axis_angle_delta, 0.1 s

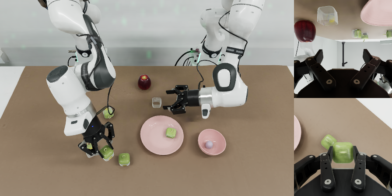R 744 -195 138, 34 33 -88, 68 -73 -1, 45. L 489 50 113, -22 -89 -39, 97 -24 0, 88. Camera 1042 -65 880, -59 3 -81, 3 100 2

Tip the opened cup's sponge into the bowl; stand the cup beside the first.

right position: -4.3 1.7 0.4; rotation: -0.38 0.29 0.88 4.9; gripper: 2.0
left position: 0.0 0.0 0.0; gripper: 8.7
